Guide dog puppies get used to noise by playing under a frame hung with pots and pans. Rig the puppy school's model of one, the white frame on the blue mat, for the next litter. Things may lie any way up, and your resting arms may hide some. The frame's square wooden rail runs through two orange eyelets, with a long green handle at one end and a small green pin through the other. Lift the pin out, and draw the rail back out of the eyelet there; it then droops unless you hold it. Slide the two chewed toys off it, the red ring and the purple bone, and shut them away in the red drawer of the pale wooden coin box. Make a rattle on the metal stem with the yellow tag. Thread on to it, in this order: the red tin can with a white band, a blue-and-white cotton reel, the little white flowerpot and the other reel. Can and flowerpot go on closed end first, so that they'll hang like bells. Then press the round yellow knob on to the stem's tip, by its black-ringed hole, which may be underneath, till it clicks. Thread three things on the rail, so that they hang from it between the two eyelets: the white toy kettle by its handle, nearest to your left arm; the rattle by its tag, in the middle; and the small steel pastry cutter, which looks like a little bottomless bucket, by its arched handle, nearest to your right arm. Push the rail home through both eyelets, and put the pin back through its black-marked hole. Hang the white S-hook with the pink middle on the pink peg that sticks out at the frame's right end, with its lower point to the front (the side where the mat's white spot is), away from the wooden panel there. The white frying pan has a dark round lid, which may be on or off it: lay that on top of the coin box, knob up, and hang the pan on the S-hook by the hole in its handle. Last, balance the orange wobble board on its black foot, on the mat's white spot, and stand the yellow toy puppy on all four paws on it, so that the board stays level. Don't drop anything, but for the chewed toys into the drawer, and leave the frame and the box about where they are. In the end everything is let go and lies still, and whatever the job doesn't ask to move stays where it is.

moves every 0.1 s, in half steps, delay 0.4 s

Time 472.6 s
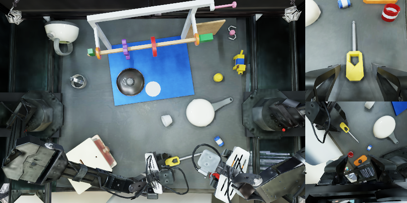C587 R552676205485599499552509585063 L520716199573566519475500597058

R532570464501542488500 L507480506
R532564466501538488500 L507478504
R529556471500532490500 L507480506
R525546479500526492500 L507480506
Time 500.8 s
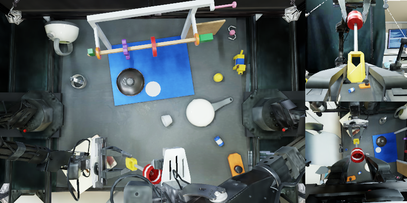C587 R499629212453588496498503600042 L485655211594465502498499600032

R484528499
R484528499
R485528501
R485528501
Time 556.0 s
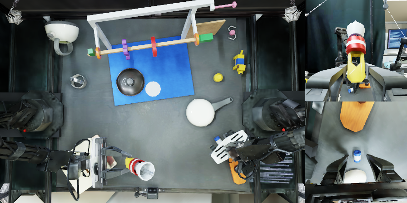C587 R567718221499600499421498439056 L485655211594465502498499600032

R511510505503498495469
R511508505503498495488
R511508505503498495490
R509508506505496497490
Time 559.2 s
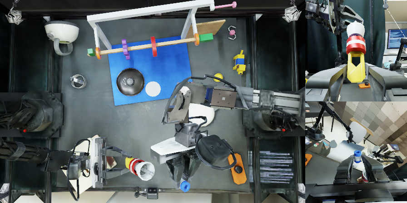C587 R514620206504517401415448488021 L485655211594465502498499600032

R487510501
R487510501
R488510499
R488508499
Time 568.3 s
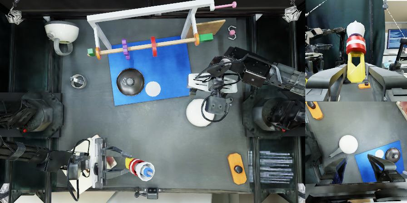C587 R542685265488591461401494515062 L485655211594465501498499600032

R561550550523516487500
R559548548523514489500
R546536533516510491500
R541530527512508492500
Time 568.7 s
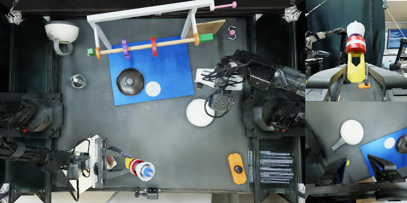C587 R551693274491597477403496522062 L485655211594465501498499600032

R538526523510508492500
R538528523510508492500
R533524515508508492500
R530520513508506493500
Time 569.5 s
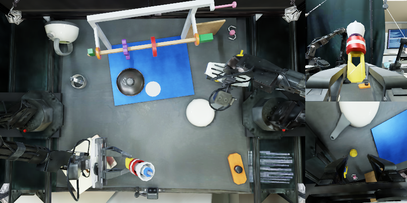C587 R562703285497600496405498531062 L485655211594465501498499600032

R523516507503504495500
R520514504
R516510501
R515508497
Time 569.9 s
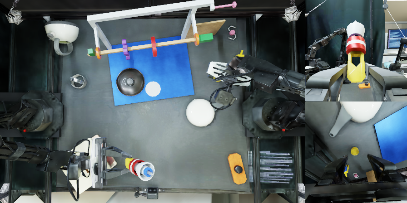C587 R564704287498600500405498532062 L485655211594465501498499600032

R513508497
R513506497
R511506498
R513506497
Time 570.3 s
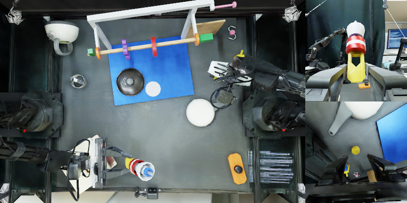C587 R565705287498600501405498533062 L485655211594465501498499600032

R511506496
R513508497
R513506497
R511506498
R511506498
R511506498
R511506496
R511506498
R511506496
R509506498
R509506496
R509506498
R509506498
R509506498
R509506498
R509506496
R507504497
R506502499
R504502499
R504502499
R502502498
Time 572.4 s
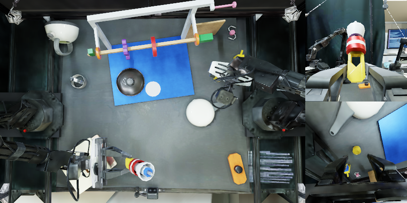C587 R566705287499600501406499533062 L485655211594465501498499600032

R502502498
R504524499
R506546501497500497500
R505558505
R507558506
R503548503
R504536499
R502520498
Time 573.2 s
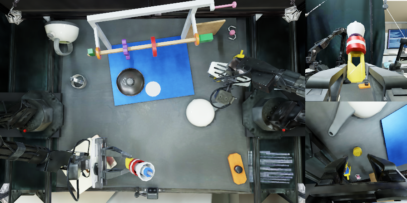C587 R567711288500600500406500534062 L485655211594465501498499600032

R503510497
R502504498
R503504497
R503502497500500500460
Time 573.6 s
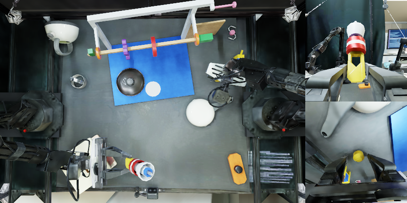C587 R567718288500600500406500534062 L485655211594465501498499600032

R505502497500500500460
R503502497498500500473
R502500498500498500489
R503502497498500500489
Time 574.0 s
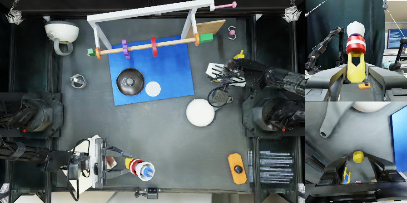C587 R567718288500600500406500534049 L485655211594465501498499600032

R502500498500500500489
R496462499500498502490
R488422499503498505490
R463402482501490506490
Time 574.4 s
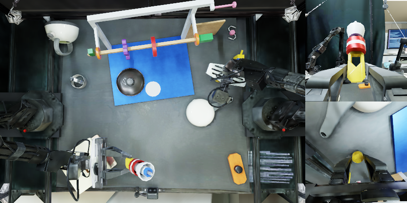C587 R568718288500600500406500535033 L485655211594465501498499600032

R443400461499482506490
R429406440499474506490
R423408430498472508490
R424408428500470510490
R424406428500470510490
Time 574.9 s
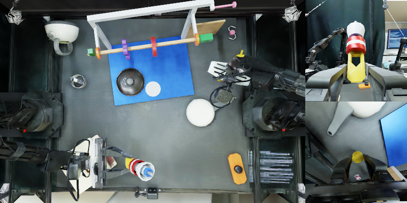C587 R564705286498600499405498531033 L485655211594465501498499600032

R428404429502472511490
R429402429501472513490
R433402430501472513490
R434402428504472511490
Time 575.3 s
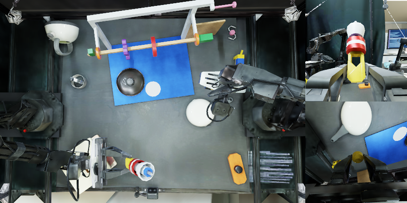C587 R551690274495600498401495514033 L485655211594465501498499600032

R436402427503472513490
R439404423505472513490
R443402424505472513490
R443400422505472515490
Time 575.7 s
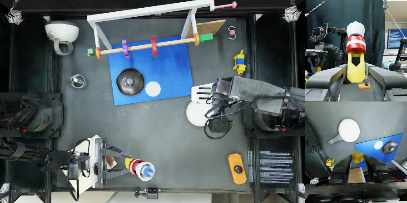C587 R540674263490599498401490498033 L485655211594465501498499600032

R446400421504474517490
R448398419506474520490
R449398417506476520490
R450400418506476520490
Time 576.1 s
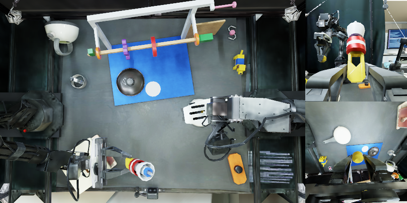C587 R530659250483599499403483480033 L485655211594465501498499600032

R452400418507476522490
R453400416507476524490
R451402414509478526490
R451402414508478528490
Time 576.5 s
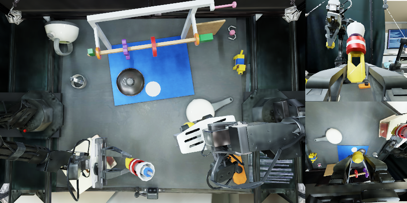C587 R520643237473596499410475466033 L485655211594465501498499600032

R449412415508480530490
R446424421507480532490
R458458448505486524490
R475484474501494513490
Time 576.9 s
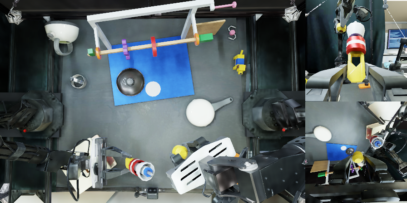C587 R511627223460592500419465453033 L485655211594465501498499600032

R485498493
R490498498
R492500498
R494504499
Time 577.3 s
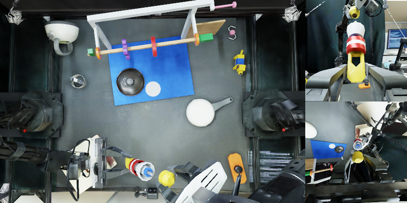C587 R504621213450587500427458445033 L485655211594465501498499600032

R492508500
R496504501
hold
R500494500
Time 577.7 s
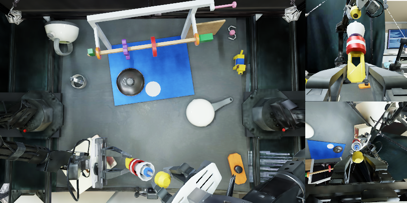C587 R502622212449586500428457445033 L485655211594465501498499600032

R500490502
R500490502
R502490500
R502492500
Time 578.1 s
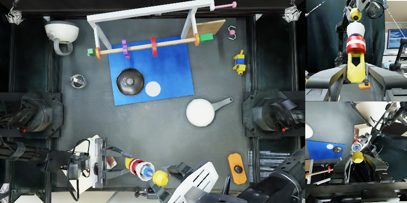C587 R501624212449586500428457445033 L485655211594465501498499600032

R502490500
R502490500
R502490500
R502490500
R502490502
R502492500
R502492500
R502492502
R502490502
R502490502
R502490500
R502492500
R502490500
R502490502
R504490501
R504490501
R502488502
R502492502
R502492500
R498494502
R493500503
R491502502
R492506500
R494506499
R492510500
R494508501
R493508503
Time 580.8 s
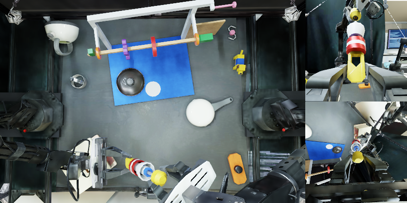C587 R500625213449586500428457445033 L485655211594465501498499600032

R494508501
R492508500
R492508500
R494508501
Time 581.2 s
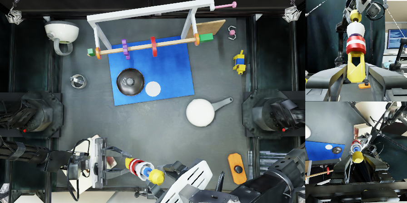C587 R499627213449586500428457445033 L485655211594465501498499600032

R496502501
hold
R500496502
R500494502
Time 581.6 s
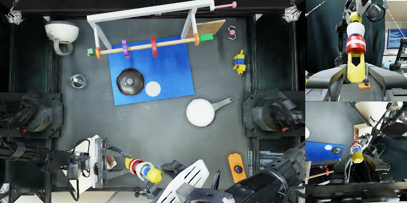C587 R497629213449586500428457445033 L485655211594465501498499600032

R500496502
R500494502
R500496502
R500494502
R500494502
R500496502
R500496502
R500496500
R500494500
R500494502
R500496502
R500496502
R500494500
R500494502
R500494500
R500494500
R500492500
R500492502
R500496500
R500496500
R500496502
R495504503500500500490
R491514502
R487518501
R485524503
R485526503
R483530504
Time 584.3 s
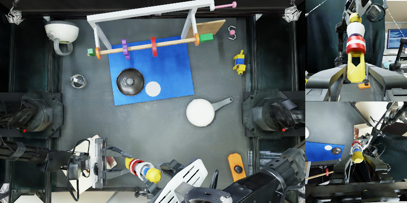C587 R497630212449586499429457445033 L485655211594465501498499600032

R480536506 L502496502
R480536508 L502494502
R484532509503504495490 L503494505
R489526506501502494490 L502492502
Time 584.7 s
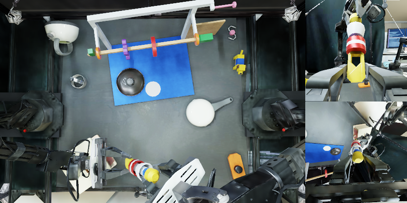C587 R496631212447585498430455445033 L484656210594466501499499600032

R499506504501502496490 L502490502
R510486502500502498490 L502490502
R516474503 L502490502
R521462498 L502490500
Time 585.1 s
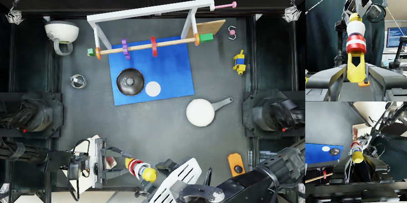C587 R494633212447585498430455445033 L484656211594467501499499600032

R517468498 L501492496
R512472490 L497496493
R508476490 L495500493
R506476489497496505490 L497502493
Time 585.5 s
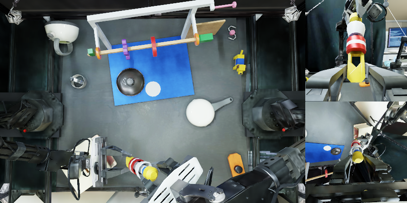C587 R496632214449586500428457446033 L485656212594466502497499600032

R506476489499498506490 L498500491
R508478492 L498502491
R508478490 L497502493
R508478490 L497502493
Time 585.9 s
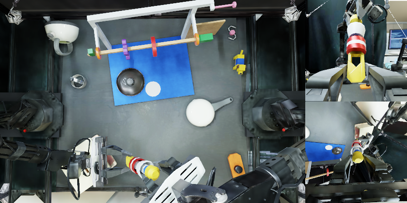C587 R496631214450586500427458446033 L485655212594465503497499600032

R508478490 L497502493
R508476490497496503490 L498500491
R508478490 L497502493
R508476492497498505490 L497502493
R508478490499498506490 L497502493
R506478491 L498502491
R508478492499498506521 L498502491
R508478490497498503521 L497504493
R508478490497498503514 L497502493
R508480492 L497502493
R506482491 L497502493
R506482489497496503500 L497502493
R506484491 L497502493
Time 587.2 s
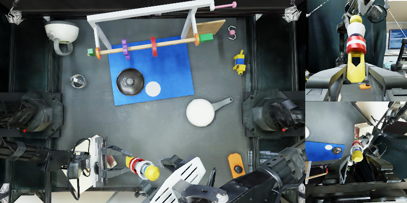C587 R496630214449586500427458446052 L485655212594465502497499600032

R524460495 L499502496
R539434498 L499502496
R551420499 L497500493
R545446510490510500500 L497502493
R535476518479524495500 L497502493
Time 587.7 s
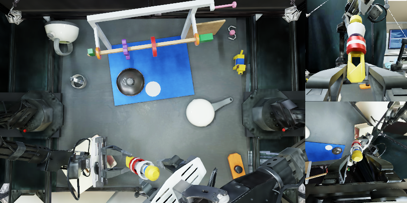C587 R497629214450586500427458446052 L485655212594465502497499600032

R525500526473532492500 L497502493
R519510537471534492500 L499502494
R518514539471534492500 L510522494494494511490
R519516535471532494500 L519546496489486522490
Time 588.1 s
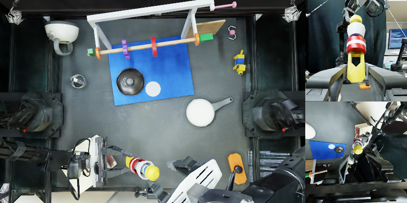C587 R504622215451587498424456452052 L485655212594465502497499600032

R520518531471532492495 L527554498485480530490
R520516529471532492495 L531552501483476529490
R518516531473534494495 L530548502483474529490
R518516531473534494500 L530546502483474529490
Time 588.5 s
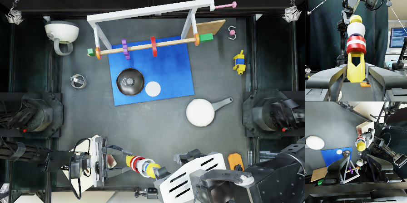C587 R506625221456589493413455478052 L486659213595471508493502600032

R518514529473534494500 L530544504484476527490
R520516529471534494500 L529544508482476527490
R519518527471534494500 L528542512481474529490
R517516526473534494500 L530542515481474529490
